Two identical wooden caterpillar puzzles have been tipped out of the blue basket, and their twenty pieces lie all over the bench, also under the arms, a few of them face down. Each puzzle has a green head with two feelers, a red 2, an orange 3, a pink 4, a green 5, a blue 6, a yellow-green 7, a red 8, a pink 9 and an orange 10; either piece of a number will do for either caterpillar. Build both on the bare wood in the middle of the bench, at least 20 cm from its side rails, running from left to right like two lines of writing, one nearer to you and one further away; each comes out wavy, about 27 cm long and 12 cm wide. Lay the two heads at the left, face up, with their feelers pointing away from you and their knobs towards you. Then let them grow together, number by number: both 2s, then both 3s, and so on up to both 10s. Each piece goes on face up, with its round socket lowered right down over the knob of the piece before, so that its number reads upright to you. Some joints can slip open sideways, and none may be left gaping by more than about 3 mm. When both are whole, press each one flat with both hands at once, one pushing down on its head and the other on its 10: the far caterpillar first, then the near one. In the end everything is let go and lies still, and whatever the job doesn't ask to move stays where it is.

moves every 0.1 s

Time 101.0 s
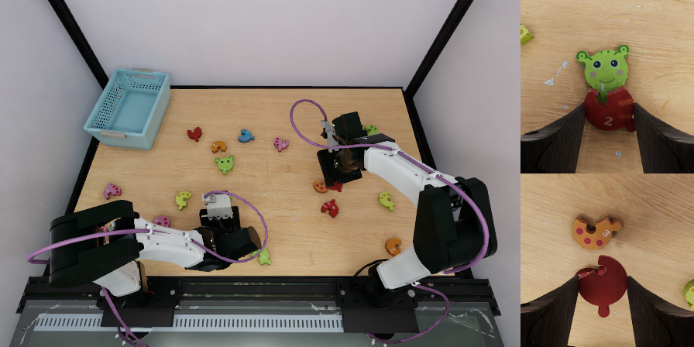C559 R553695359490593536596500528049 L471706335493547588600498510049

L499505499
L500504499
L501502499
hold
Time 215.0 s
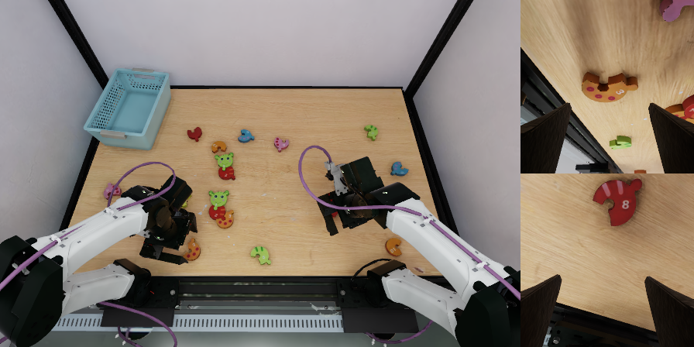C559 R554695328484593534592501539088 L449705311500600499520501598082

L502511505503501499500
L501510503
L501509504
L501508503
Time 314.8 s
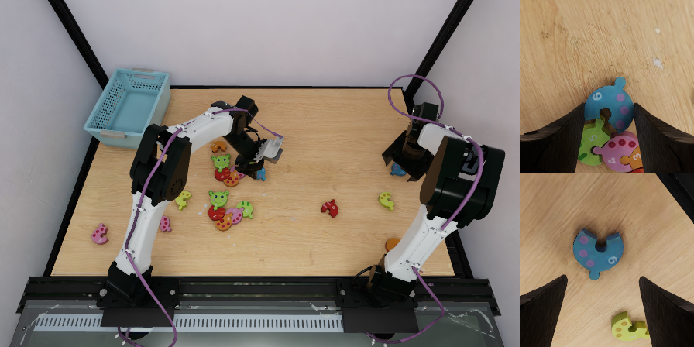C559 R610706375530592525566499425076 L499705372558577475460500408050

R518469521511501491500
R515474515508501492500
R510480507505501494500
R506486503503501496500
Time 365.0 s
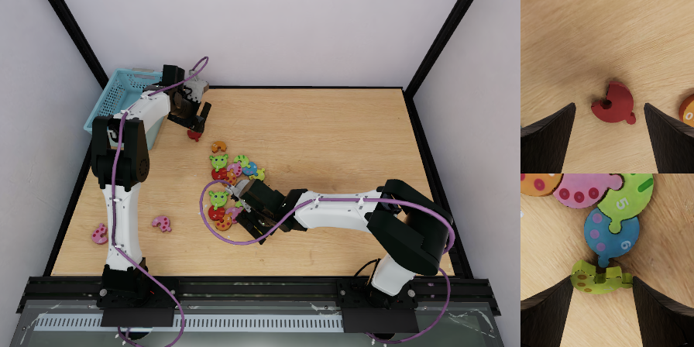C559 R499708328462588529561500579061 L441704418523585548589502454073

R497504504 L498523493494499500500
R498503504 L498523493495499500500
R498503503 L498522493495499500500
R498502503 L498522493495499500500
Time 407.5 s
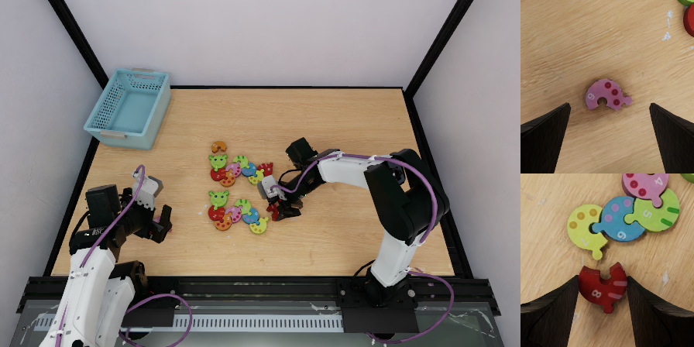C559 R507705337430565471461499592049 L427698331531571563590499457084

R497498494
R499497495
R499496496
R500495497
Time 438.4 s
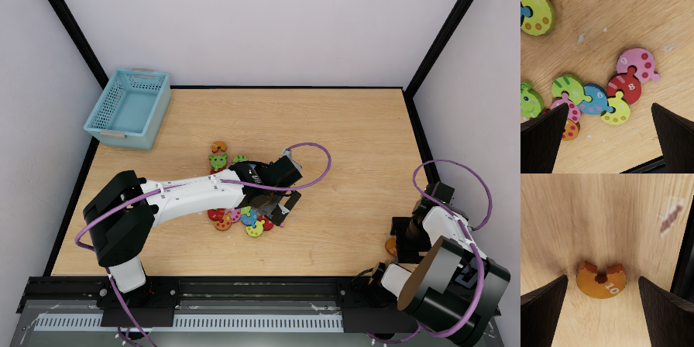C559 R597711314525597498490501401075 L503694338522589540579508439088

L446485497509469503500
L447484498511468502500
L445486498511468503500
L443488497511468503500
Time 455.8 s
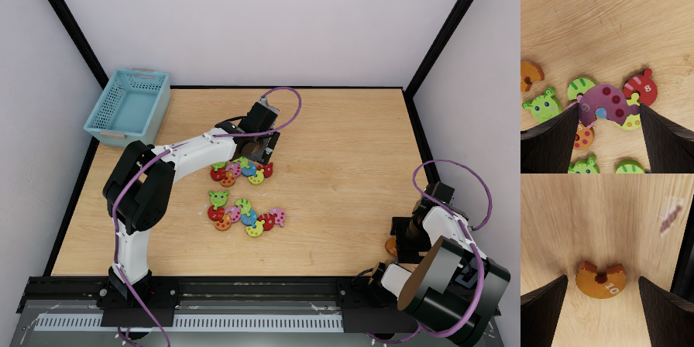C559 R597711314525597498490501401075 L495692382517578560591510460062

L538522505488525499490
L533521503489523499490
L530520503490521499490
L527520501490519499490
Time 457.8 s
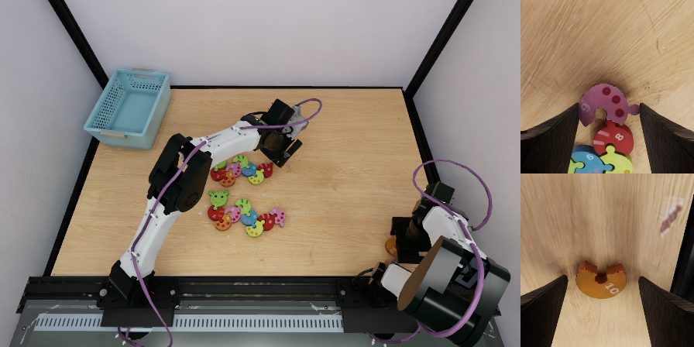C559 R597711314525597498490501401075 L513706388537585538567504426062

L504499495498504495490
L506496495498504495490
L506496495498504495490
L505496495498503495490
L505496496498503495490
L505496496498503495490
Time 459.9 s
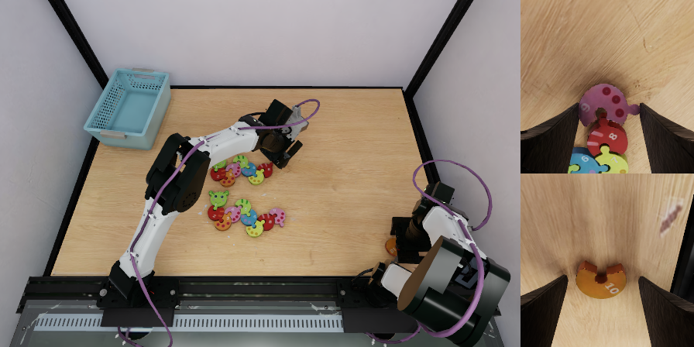C559 R597711314525597498490501401075 L515706386543584534564499423062

L496503497
L498502499
L499501499
L500500499
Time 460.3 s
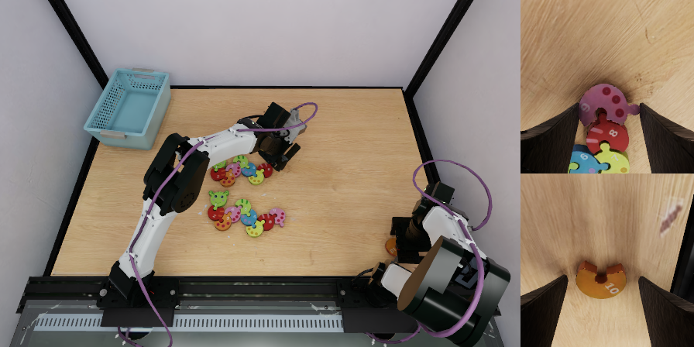C559 R597711314525597498490501401075 L513708385542584534564499423062

L499501498
L499502497
L498502497
L498502497
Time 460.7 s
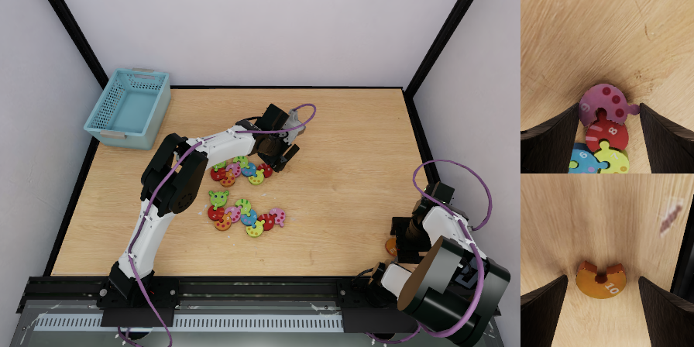C559 R597711314525597498490501401075 L513708384543583535564499423062

L498502497
L498501497
L498501497
L499501498
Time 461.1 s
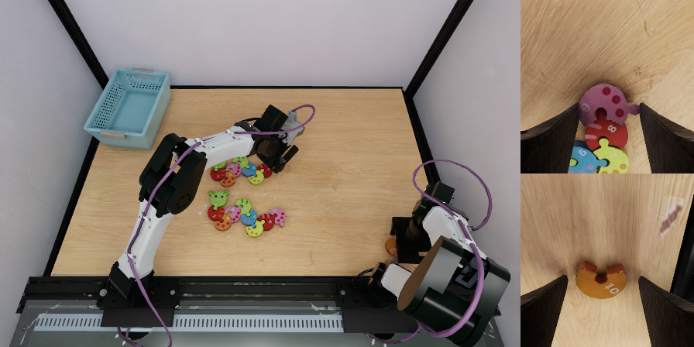C559 R597711314525597498490501401075 L512708383543583535564499423062

hold
hold
hold
L499501498500500500509
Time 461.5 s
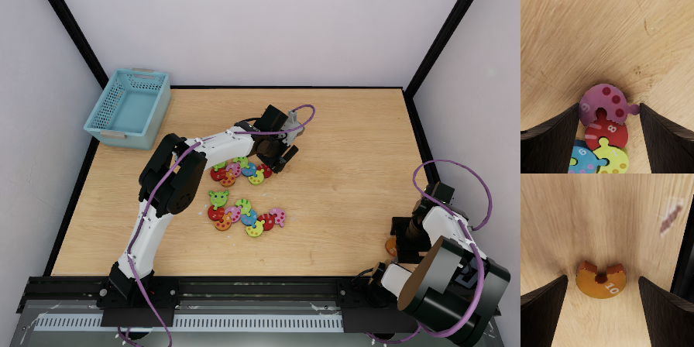C559 R597711314525597498490501401075 L512708383543583535564499423062

L498502497
L498503497
L498504497
L499505498
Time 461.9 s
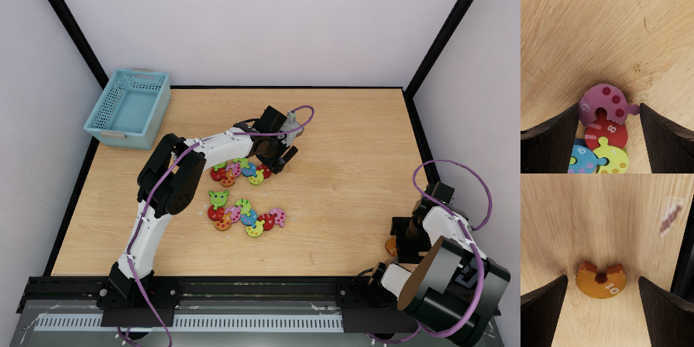C559 R597711314525597498490501401075 L511708383544583535564500423062

L499506497500499501500
L499507497
L499508497
L499509498
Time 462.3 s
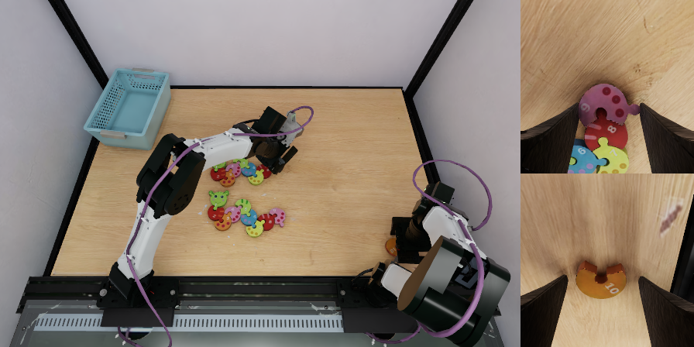C559 R597711314525597498490501401075 L511708383544582536564500423062

L499509498
L499509498
L500509498
L500509498
L500509498
L499509498
L500508498
L499508498
L499508499
L498508499
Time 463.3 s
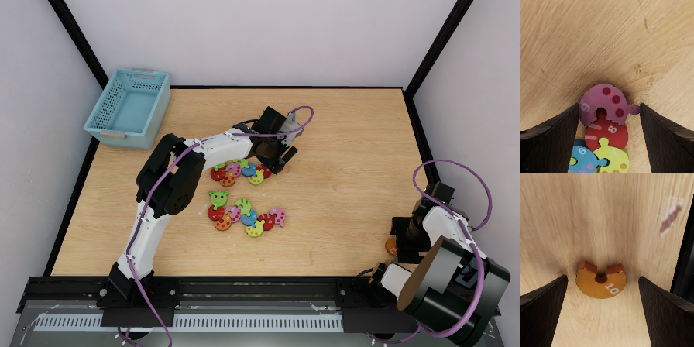C559 R597711314525597498490501401075 L511708383544582536564500423062

L499508499
L499507499
L499507499
L499507498
L499507498
L499506498
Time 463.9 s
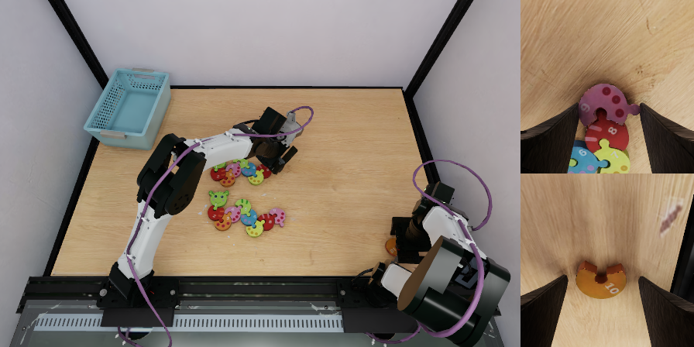C559 R597711314525597498490501401075 L511708383543582537564500423062

L499505498
L499503498
L500501498
hold
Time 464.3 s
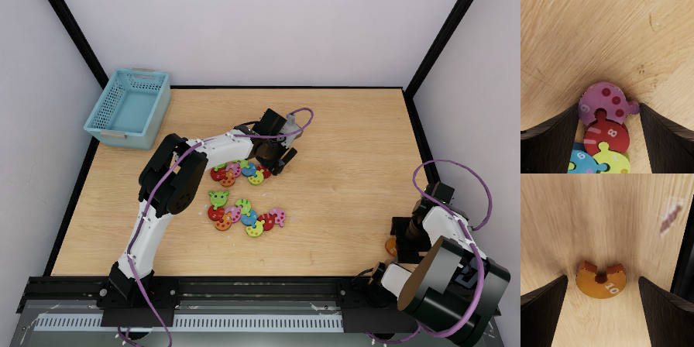C559 R597711314525597498490501401075 L511710383543583536564500423062

L500497499
L500498499
L500498499
L500498499
L500498499
L500498499
L500498499
L500498499
L500498499
L499498499500498500500
L499498498
L498499498
L498499497
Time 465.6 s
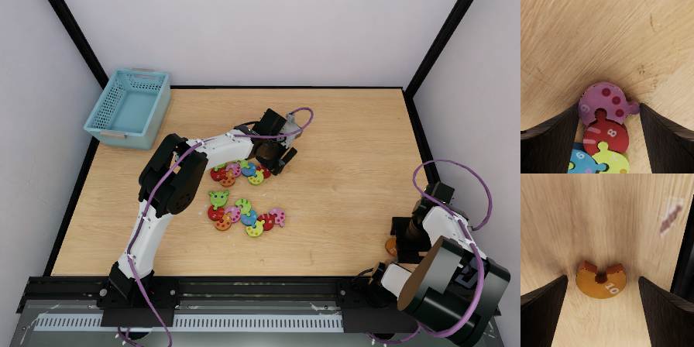C559 R597711314525597498490501401075 L511710383542583536565500424062

L498499497
L498499497
L498499497
L498499497
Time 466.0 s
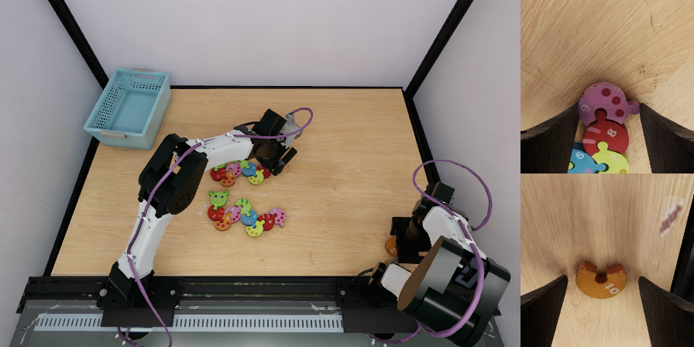C559 R597711314525597498490501401075 L511710383542583536566500425062

L498499497
L499499498
hold
hold
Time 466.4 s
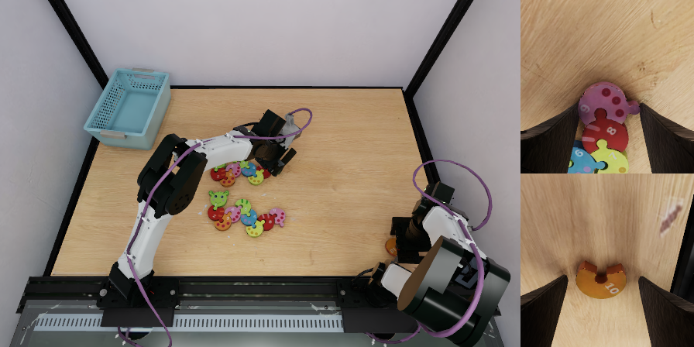C559 R597711314525597498490501401075 L510710382542583537566500425062

hold
hold
R500500500500500500462 L500496500501500500526
R500500500500500500462 L501494500501500499526
R500500500500500500473 L501493500501500499520
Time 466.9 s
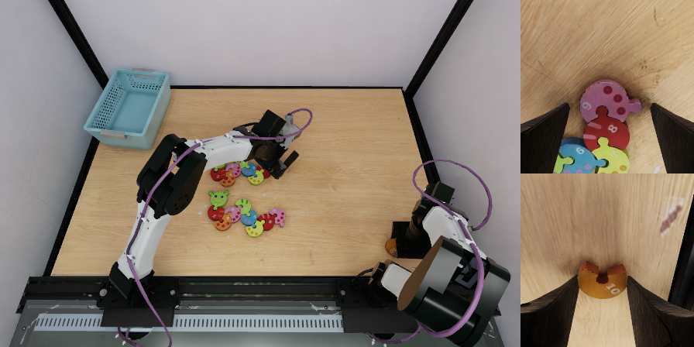C559 R597711314525597498490501401049 L510710382541583537567501425087

R500500499500500500489 L503492501
R500493500501500499489 L505477504502500498500
R500486500502500499489 L507463507504500496500
R500485500 L508461508504500496500
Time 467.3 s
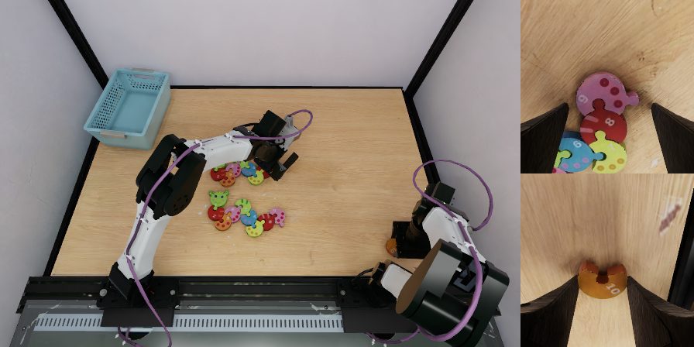C559 R597710313525597499490502401049 L509710380539585535566500425088

R504474505506501496490 L514445516508500492500
R506464509509500494490 L519431523512500489500
R506461512511499493490 L515435525512497489500
R506464512510499493490 L510443526512495489500
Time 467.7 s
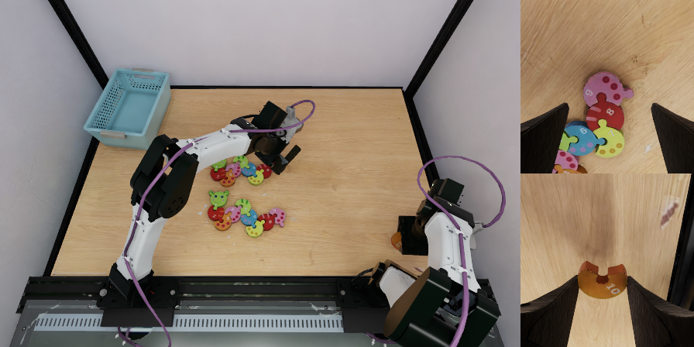C559 R598702315530595507490510401049 L510701381541583537566501425088

R498479510506495496490 L498455527511488490496
R491489509503491497490 L487463529510483491500
R484490515503484497490 L476465530509477491492
R480487519505480495490 L467465532510473491495
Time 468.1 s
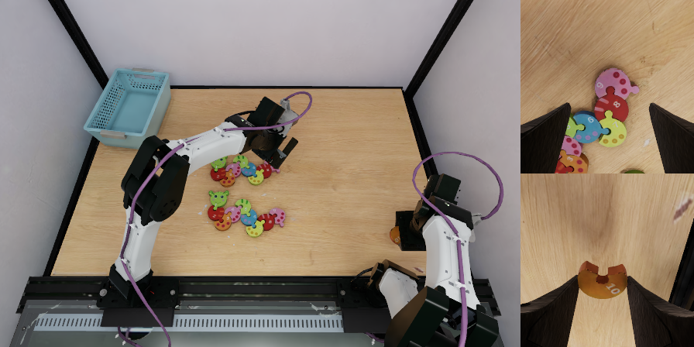C559 R595697319532593516501516401049 L506695383538581545575502434082

R477485523506478494490 L463465535510470490493
R477483526508476493490 L462467536511469490500
R478483527508476493490 L463472535511469491493
R478482529509476493490 L463477534511469492500
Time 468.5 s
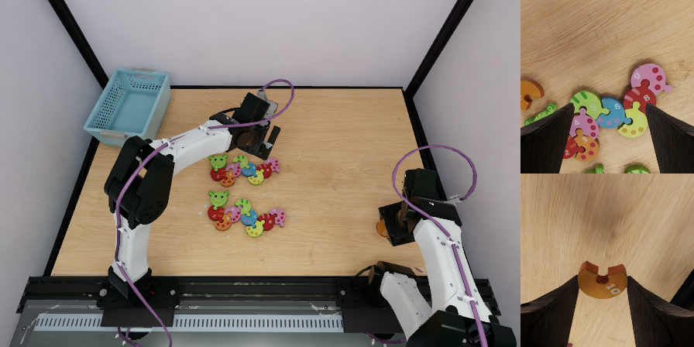C559 R586695324529592527526520406049 L494692387525579556590503456074

R477481531510476493490 L462483533510469492500
R476481533510475493490 L461487534510469492500
R475481532510475493490 L460490533510470493500
R475482532510474493490 L461491533511470493500
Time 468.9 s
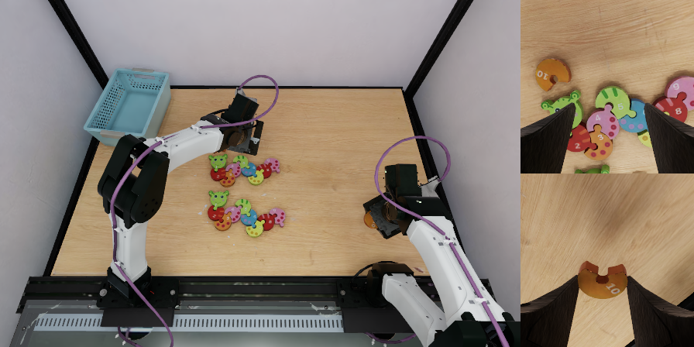C559 R577693330524589539551523417049 L482694391509578562598504480073

R474484533510474493490 L464492532511473494500
R473485533510474493490 L468493530511475494500
R471485534511473494490 L472496529510478495500
R470484534511473495490 L474501527509479496500
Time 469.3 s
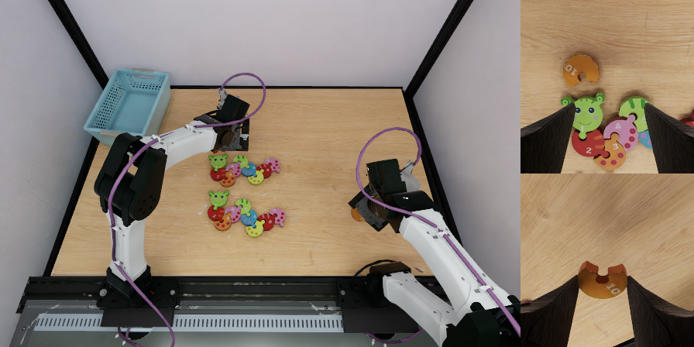C559 R569692335517586547572522434049 L472696393496576564600504501073

R469484534511472495490 L477502525508482496500
R466485535511472496490 L479504524507483496500
R464486535511471496490 L481506522507485497500
R462486535511470497490 L482506522507487497500
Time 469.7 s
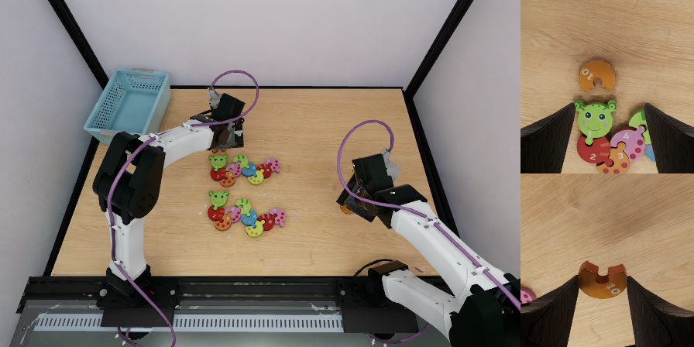C559 R562692340510584553586520453049 L468696395490575565599503512073

R462486535512470497490 L484505521507488498500
R460486535512470498490 L485504520506489498500
R460487535512469498490 L487502520506490498500
R459487534512469498490 L488503520506491498500
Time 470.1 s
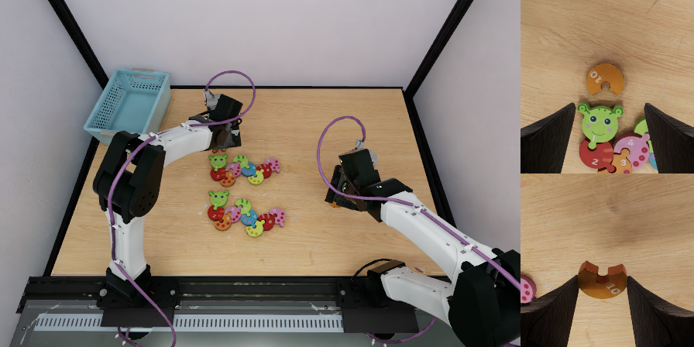C559 R553693346498582557597516481049 L465698396486574565598502519073

R458487534512469499490 L490502519506493498500
R457488534512469499490 L492501518506494498500
R457489534512469499490 L493501518505495498500
R457490534512468499490 L494501517505495498500
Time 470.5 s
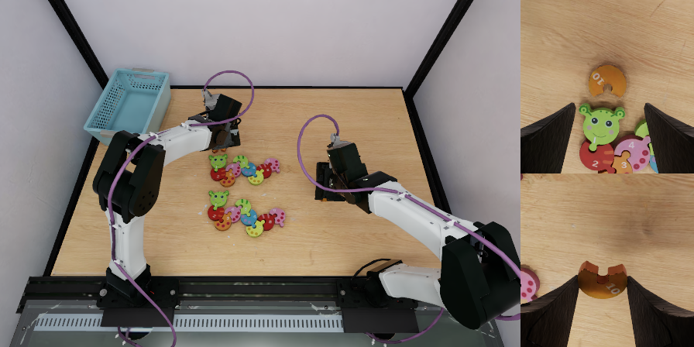C559 R544695351486581557599512508049 L464698396485574565598502520073

R456490533512468499490 L494501517505495498500
R456491532512468500490 L494501517505495498500
R455492532511468500490 L494500516505496499500
R455494531511467500490 L497497513504497499500
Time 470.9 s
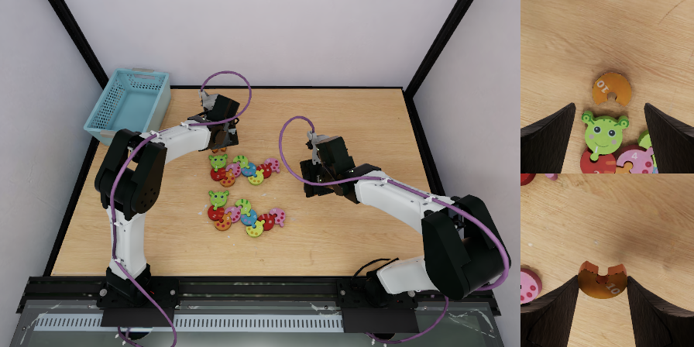C559 R536698357475581553594507534049 L462700399483573566597502524073

R455494531511467500490 L501494509504499499500
R455494530511468501490 L504493506503500499500
R457493528511470502490 L504493505
R458492528511473503490 L503494503
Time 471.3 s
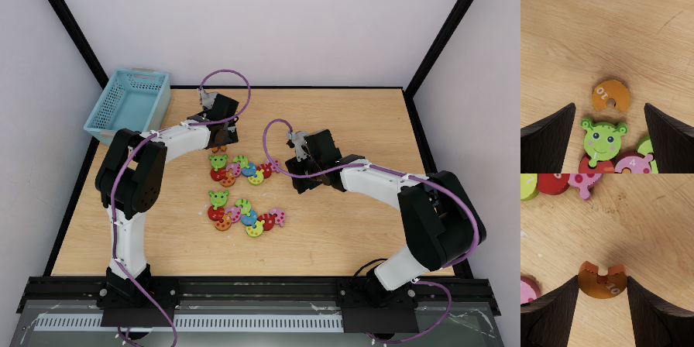C559 R528701363464580548582503557049 L462699401482571568597500525073

R463494525510479503490 L503497501
R466496524509484504490
R473494519508489505490 L501501498
R476494518507492505490 L501501498
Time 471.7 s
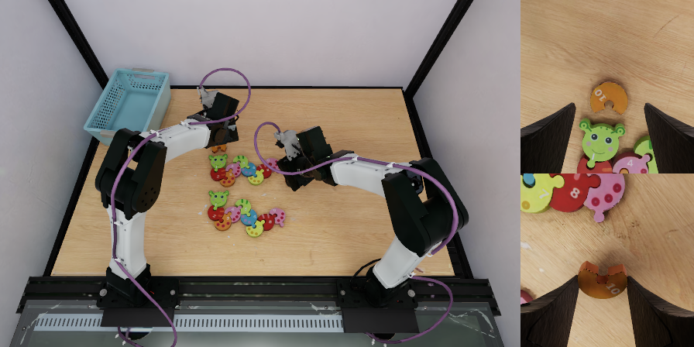C559 R523704366460580545575501566049 L462698401483571568597500525073

R478493518507493505490
R478492518507494505490
R478493516506495506490
R479494515506495506490
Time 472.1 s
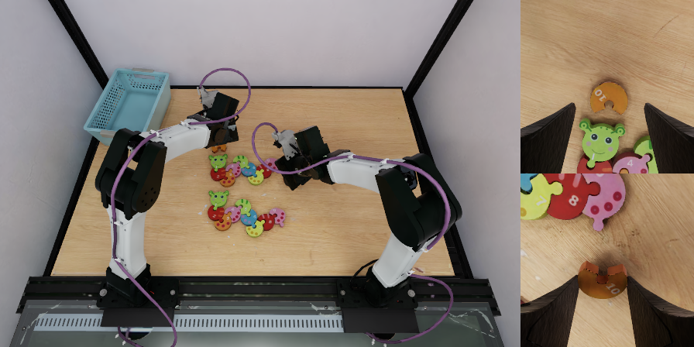C559 R522705368460580545574500567049 L462698401483571568597500525073

R480493515506495506490
R479493515506496506490
R479493515506496505490
R479492515505496505490
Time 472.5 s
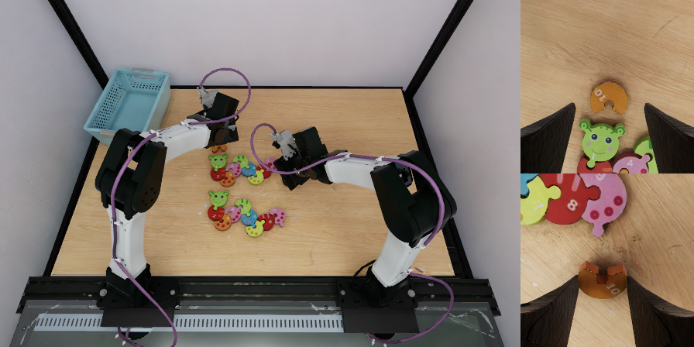C559 R521707369459580545574500568049 L462698401483571568597500525073

R480491514505496505490
R483491513505496505490
R484491510505496505490
R485491510505496505490
R485491509505496505490
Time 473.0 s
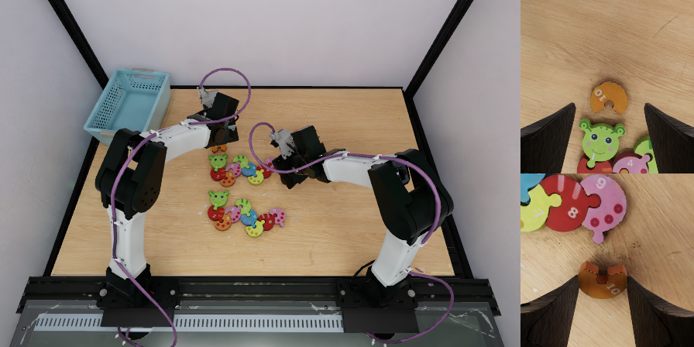C559 R520707370459579545573500568049 L462698401483571568597500525073

R485491509505496505490
R486491508504496504490
R489492506503497503490
R493494504502498502490
